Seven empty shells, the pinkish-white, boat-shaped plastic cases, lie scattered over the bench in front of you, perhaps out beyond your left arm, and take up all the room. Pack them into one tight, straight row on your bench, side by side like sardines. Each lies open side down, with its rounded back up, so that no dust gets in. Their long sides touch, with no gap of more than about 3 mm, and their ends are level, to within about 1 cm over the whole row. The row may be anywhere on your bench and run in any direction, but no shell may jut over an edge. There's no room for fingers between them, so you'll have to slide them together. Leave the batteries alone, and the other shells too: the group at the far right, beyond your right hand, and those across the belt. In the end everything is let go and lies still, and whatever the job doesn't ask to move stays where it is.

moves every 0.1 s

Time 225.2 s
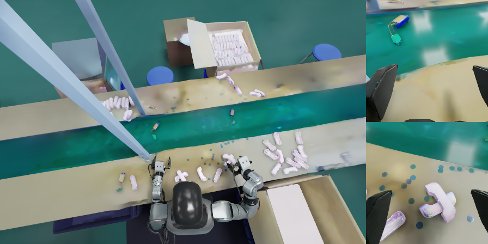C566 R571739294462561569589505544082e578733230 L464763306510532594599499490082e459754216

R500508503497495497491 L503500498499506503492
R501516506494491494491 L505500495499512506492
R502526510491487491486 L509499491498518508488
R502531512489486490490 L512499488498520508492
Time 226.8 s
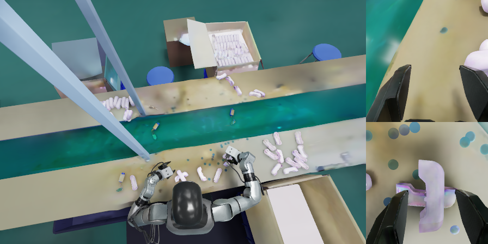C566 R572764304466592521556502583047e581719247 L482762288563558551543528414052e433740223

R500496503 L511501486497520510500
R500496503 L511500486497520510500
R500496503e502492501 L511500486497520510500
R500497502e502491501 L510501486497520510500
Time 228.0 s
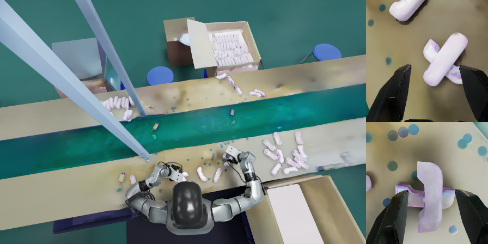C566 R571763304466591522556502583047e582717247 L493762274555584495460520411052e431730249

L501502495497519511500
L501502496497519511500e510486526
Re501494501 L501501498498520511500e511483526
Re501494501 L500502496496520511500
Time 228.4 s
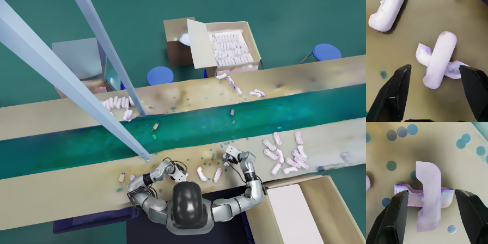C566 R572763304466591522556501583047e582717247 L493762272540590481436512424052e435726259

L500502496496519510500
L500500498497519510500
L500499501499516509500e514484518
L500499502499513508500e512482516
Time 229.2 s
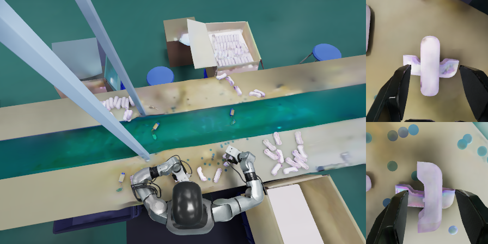C566 R571763304466591522556501583047e582716247 L493763269518592466416497446052e441721267

L501497506
L502497505
L502497503
L501498502
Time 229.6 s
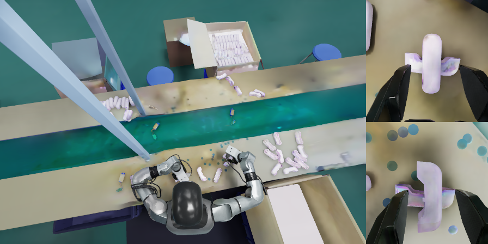C566 R572763304466591522556501583047e582716247 L493762270519592467417497445052e441721267

hold
hold
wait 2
L501510500501500501500
L502520500502501501500
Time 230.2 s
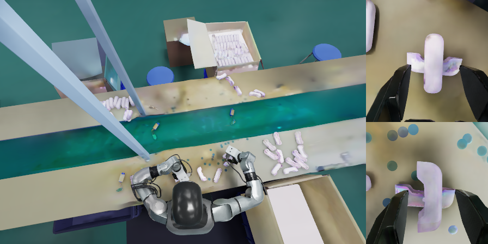C566 R572763304466591522556501583047e582716247 L494763271520593468417499444052e441721267

L500528500
L499529500e502501501
L499522500500501501492e501496502
L498515498499501501492
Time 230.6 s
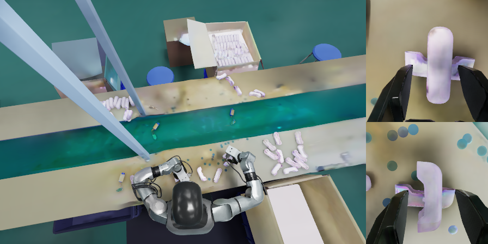C566 R572763304466591522556501583047e582716247 L494771272519593470417499445047e442722268

L498509496498501501487
L499505497499501500490
L499503497499500500478
L499502497499500500482e500493503
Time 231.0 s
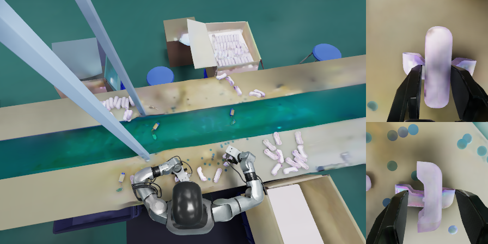C566 R572763304466591522556501583047e582716247 L494773271519593470417499445027e442722268

L499502497499500501490e501491503
L499502496499501501492
L498489495499501500492
L496476497499501500492
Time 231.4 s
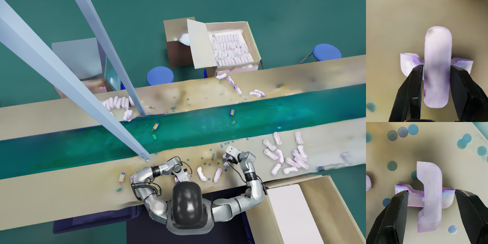C566 R572763304466591522556501583047e582716247 L493771270519593469416498446026e441719268

L487476495
L480483492500502499490
L474493489e479483485
L477498488499503499490e482485485
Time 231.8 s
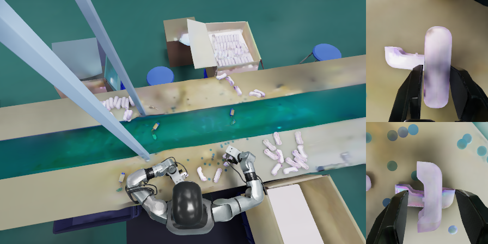C566 R572763304466591522556501583047e582716247 L485766268518593469416498446026e435715263

L481502489499503499490
L487502491
L489502493
L490502495
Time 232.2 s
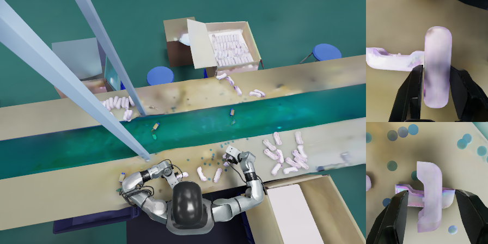C566 R572763304466591522556501583047e582716247 L480767265518593467415498448026e431712259

L491502496
L492501497
L493501497
L493502497
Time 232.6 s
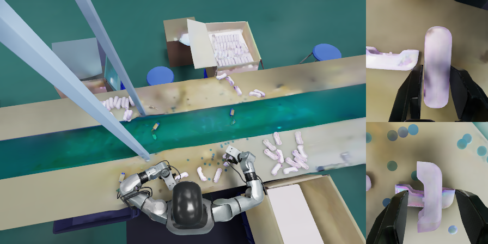C566 R572763304466591522556501583047e582716247 L477767263518593467414498448026e429711257

L493502496
L495501497
L497500498
hold
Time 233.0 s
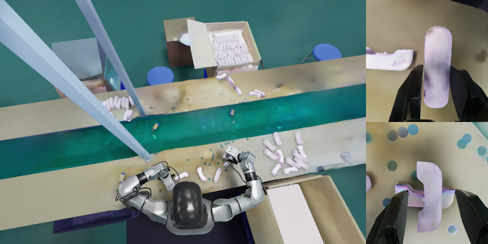C566 R572763304466591522556501583047e582716247 L475767263518593468414498449026e428711255

hold
hold
hold
hold
